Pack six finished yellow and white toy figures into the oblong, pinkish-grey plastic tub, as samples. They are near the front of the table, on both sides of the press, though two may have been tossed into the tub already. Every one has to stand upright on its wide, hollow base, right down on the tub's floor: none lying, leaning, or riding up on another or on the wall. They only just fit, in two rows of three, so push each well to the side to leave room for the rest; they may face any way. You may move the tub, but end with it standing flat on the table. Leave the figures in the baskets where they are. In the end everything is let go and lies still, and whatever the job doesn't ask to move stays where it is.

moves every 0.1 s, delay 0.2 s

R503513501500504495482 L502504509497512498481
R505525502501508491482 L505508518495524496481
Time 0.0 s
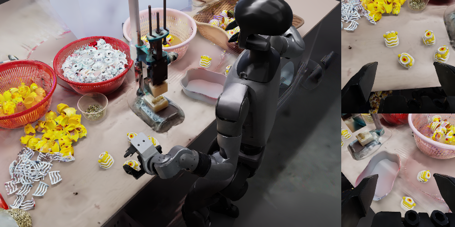C547 R552708541421561494499507600081e604691504 L471728411445559559572498569082e533717396

R508540503501515483490 L506510525492534495489
R509547503500519479500 L508510528492538495500e477480479
R511550503498521475500e499503499 L508510526491540496500e473477480
R512551503497523474500e493505505 L509510525491541496500
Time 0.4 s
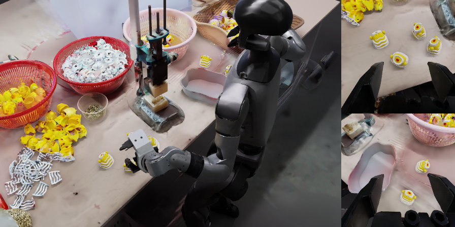C547 R554717542429571503512507599064e604693503 L472730416465566566588500547064e529714392

R512550502495522475500 L508510524492540498500
R511549500493521477500 L508510521491540499500
R513543500494517480500 L508510519490540501500e468478503
R514538500494514484500 L508510518490540502500
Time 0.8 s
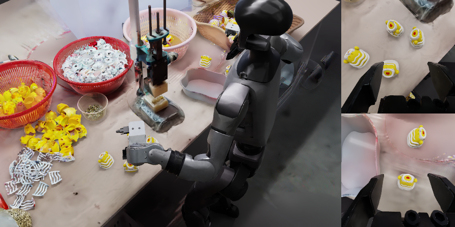C547 R557734543455588515538504592064e602695504 L473733424500575566600500501064e518707388

R511523500497508490500 L509510518490539503500
R506511500498503495500 L508510518491539503500
R503503500 L507510516491539505500
L507511517492539505500
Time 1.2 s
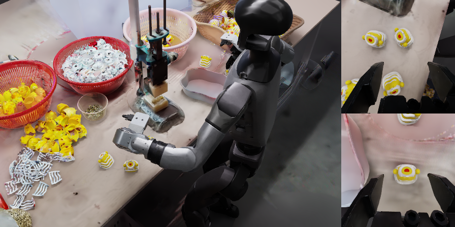C547 R560745543471595515552502586064e596699506 L475737431525584549589501454064e507700392

L508511518493539507500
L507511519494539507500
L505511519495536508500
L502510518496533509500
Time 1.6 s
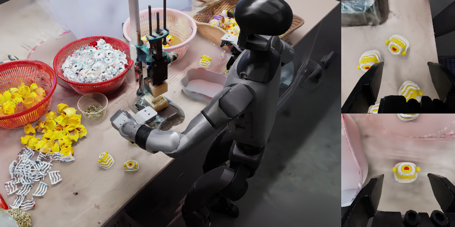C547 R561746543473595515552502585064e596699506 L477740438536590526557500418064e498695401

L500506511498520506500
L497500504499509504500
L495497501
L495495503
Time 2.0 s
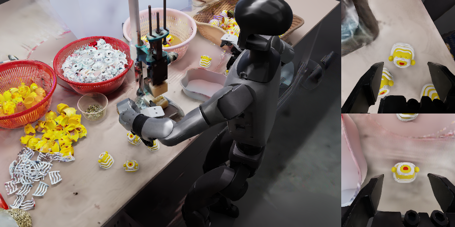C547 R561745543473595515552501585064e596699506 L479744443535593509526499404064e495695410

L495495504
L495495504
L496496503
L498497502
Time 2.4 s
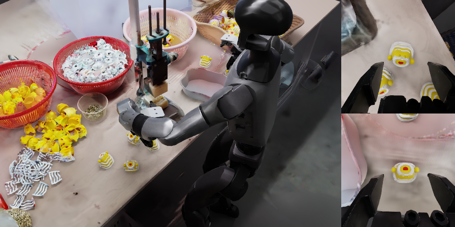C547 R561745543473595515552501585064e596699506 L479744443535593508526499403064e495694410

L499498502
hold
hold
hold
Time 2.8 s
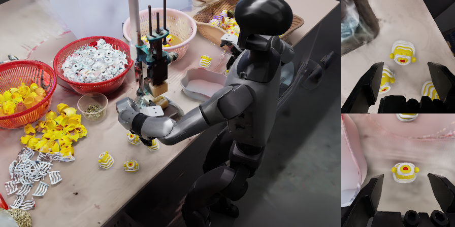C547 R561745543473595515552501585064e596699506 L478743444534594509526500403064e495694411

hold
R498507501 L501507501500501500500
R497512502 L502513502500502500500
R498514502 L502515501500503500500
R501514501 L502514499
R500512501 L501512499
R500511500 L501510499e497495504
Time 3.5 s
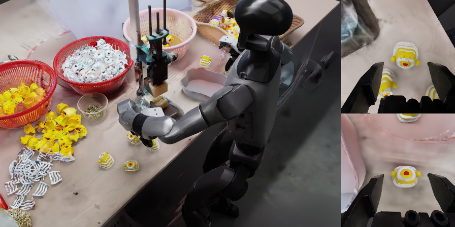C547 R559748544472595515551501586064e595700506 L479746445534594509524501403064e495695413

R500509500 L502509498e497494504
R501507499 L503507497
R500507499 L504508498
R500508499 L502507499
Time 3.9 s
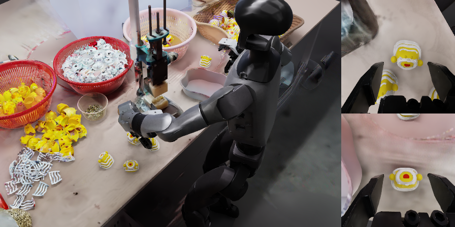C547 R559751544473595515551501586064e594701505 L479749445533594508523500403064e494694414

R500508499 L502507500
R501506499500501500470 L501505499499501500471
R501504499500501500470 L501504498499501500471
R501503499500501500483 L501503498499501500483
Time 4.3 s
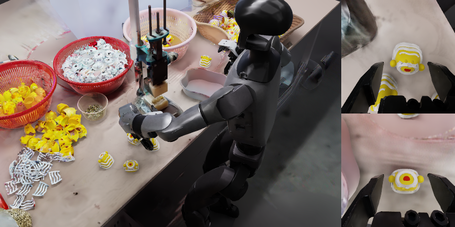C547 R559753545473595516551501586058e594702505 L479751445534594509523501403058e494694415

R501502499499501500487 L501503498499500500487
R501502499499501500487 L501502498499500500487
R501502499499501500487 L501502498499500500487
R501502499 L501502498
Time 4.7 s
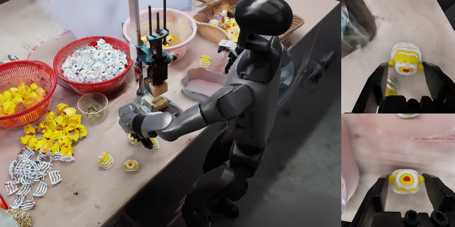C547 R559753545473595516551501586048e594702505 L479751445534594508523501403049e494695415

R501502498 L501502498
R501502498 L501502498
R501502498 L501502498
R501488498 L501490498
R501474498 L500477498
R494461493499489500490 L512473505502491493490
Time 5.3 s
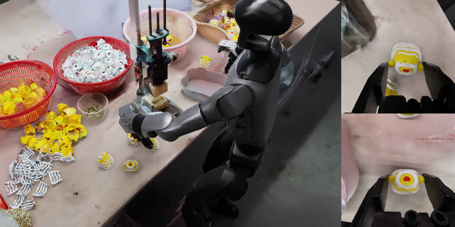C547 R559753545473595516552501585048e594702505 L479751445533594508522500403049e494694414

R486456487499478501490 L523475515506482487490
R477468477499468500490 L531484520509474484490
R470481469498464501490 L532488522510470484490e507497472
R467492465498461501490 L532492523509466489490e509495470
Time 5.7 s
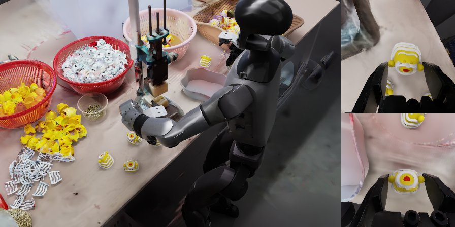C547 R558741543473595513539499592048e596695509 L484745445540591513534499406049e495693407

R470495465498461500490 L533495521506465492490
R470497465498462499490 L535498520500465498490
R470498465498462499490 L531496520496466504490
R474500467498469499490 L530498517490467508490
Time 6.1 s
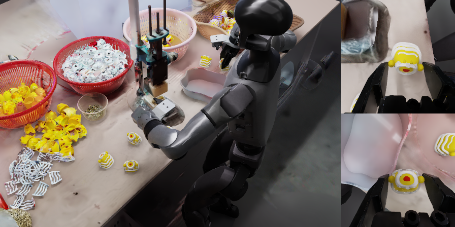C547 R548737534470595499495499600048e596689513 L495744452540584536568500427049e498693398

R479501470498475499490 L530502513485468509490
R489501481499486499490 L527510508484475507490
R497501492499493499490 L522518501485480506490
R501500498 L509521496490488504490
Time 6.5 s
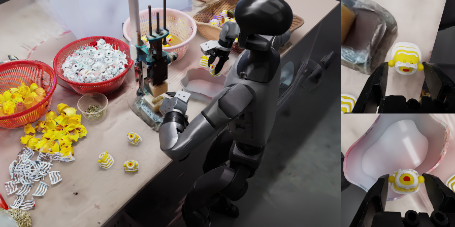C547 R539737524472595488461501592048e591687517 L507744460518590539590500457048e500699401

L503519496495494502490
L494512495498497502514
L500506499500500500511
L500502500501500500508
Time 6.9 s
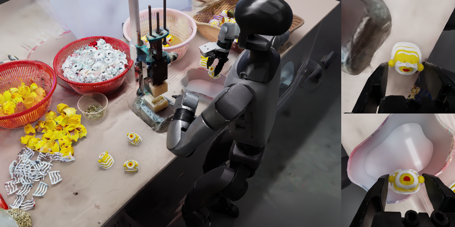C547 R538737522473595486457502590048e591687517 L511750460510595530595500469050e504707409

hold
hold
hold
hold
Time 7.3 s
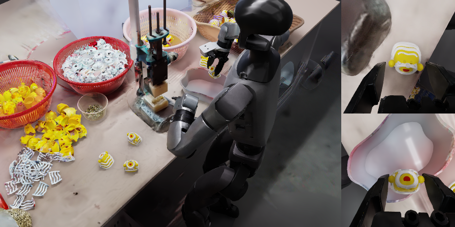C547 R539737522474595486457502590048e591686517 L511751460510595530595500469058e504707409

hold
hold
R493504501501501499490 L500487501
R487509501 L500474501
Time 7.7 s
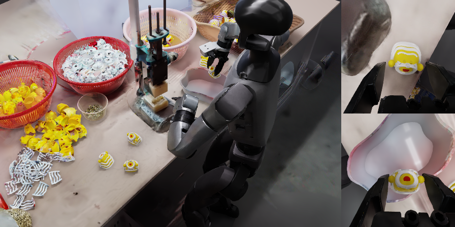C547 R539737522474595486458502591048e590686517 L511751460510595531595500470058e504707409

R487517501 L487476496500503501500
R491523500499501497490 L476485491500506501500
R492522500 L468493489500507501500
R495521499 L470497492501510499500
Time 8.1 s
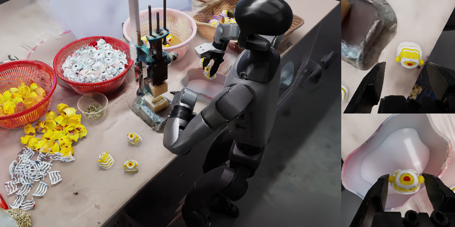C547 R534739523474595486458501591048e586689518 L507744460507595532595503468058e501703409

R500520499 L468499493502512500500
R501520499 L462501492503512503500
R500513500 L474501495502509502500
R500511499 L471500495502509503500
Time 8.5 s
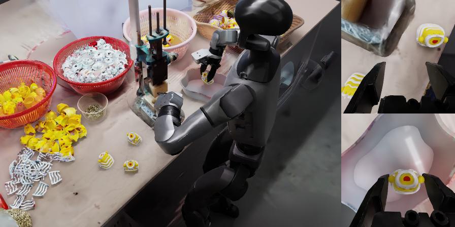C547 R532746523475596486458503591048e583692518 L495743456510594532591505458058e496692402

R500509500 L466499494503510503500
R500510500 L456498491503510504500
R500508500 L469498494502507503500
R500505499 L471498494502506503500
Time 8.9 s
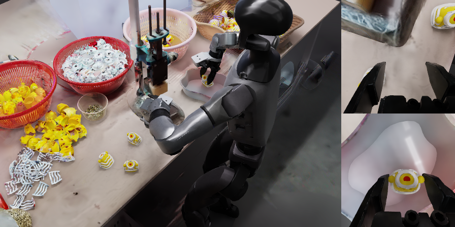C547 R533750523475596486458502591048e583694517 L485743453511594533585508448058e496688399

R500504499 L473498495502506502500
R500503499 L471497495503506503500
R500503499 L475497496502505502500
R500503499 L480497496502503502500
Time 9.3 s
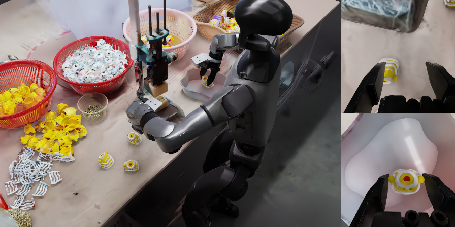C547 R533751524475596486458502591048e583694517 L476744451512593534580511441058e495687400

R500503499500500500514 L483496497502502502507
R500503498500500500508 L485496497501501502507
R500502498 L486496499
R500502498 L487496500
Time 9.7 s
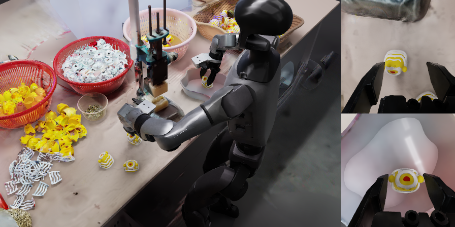C547 R533751524475596486458502591054e583694517 L470744449513593534576513437062e494688402

R500502498 L488496499501500501500
R500502498 L488496499
L488496499
L490496500
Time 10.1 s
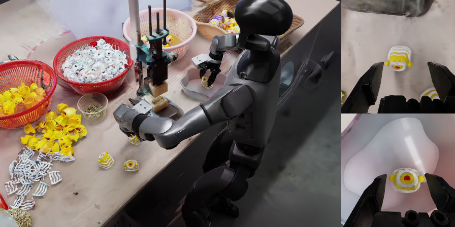C547 R533752524475596486458502591056e583695517 L467744449513593534575513435064e494688404

L493495501
L495495501
L495495502
L495495501
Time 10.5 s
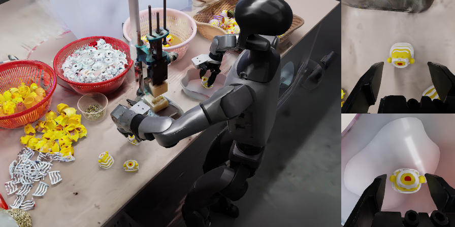C547 R533752524475596486458502591056e583695517 L466744448513593534575513435064e494688406

L495495501
L497496501
L497498500
L498499500
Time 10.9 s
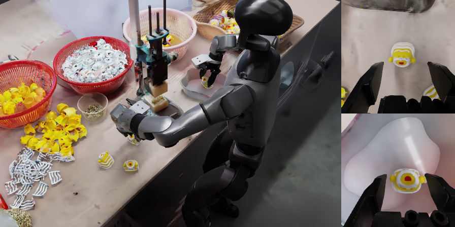C547 R533752524475596486458502591056e583695517 L465744448512593534575514435064e493688406

hold
L501499502
L501499502
L501500502
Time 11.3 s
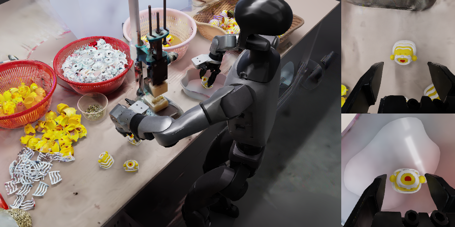C547 R533752524475596486458502591056e583695517 L464743448511593535575514436064e493688406

hold
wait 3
R500485500
R500471500
R500466506499510501508
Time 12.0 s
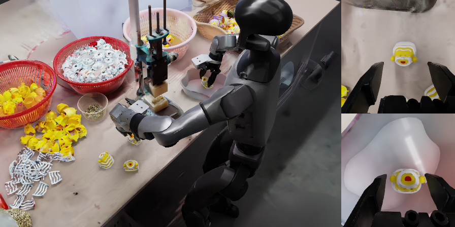C547 R533752524475596487458502591056e583694517 L465743448512593535575515436064e493688406

R500471509497520503508
R500483512495531504505
R500492514496537506500
R501498515496540506500
